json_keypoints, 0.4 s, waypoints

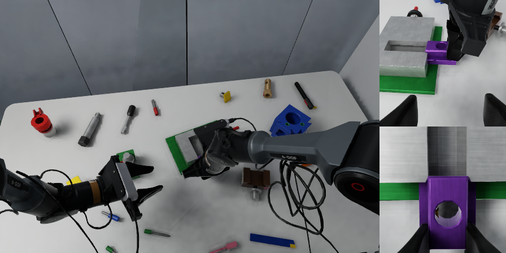R 307 -47 37, 23 4 -97, 25 -97 2, 27. L 269 104 103, 29 -86 -42, -95 -32 2, 52. Camera 10 48 710, 55 -8 -83, -14 -99 0
{"right": {"points": [279.0, -51.8, 154.0, 301.0, -23.9, 36.9, 312.9, -69.7, 37.8]}, "left": {"points": [235.0, 207.4, 153.6, 235.0, 92.2, 104.2, 303.6, 115.6, 102.7]}}

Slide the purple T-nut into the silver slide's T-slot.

{"right": {"points": [281.6, -51.3, 154.4, 308.8, -35.2, 38.3, 313.8, -54.6, 38.5]}, "left": {"points": [235.1, 207.4, 153.7, 235.5, 92.3, 104.4, 303.4, 115.6, 102.8]}}
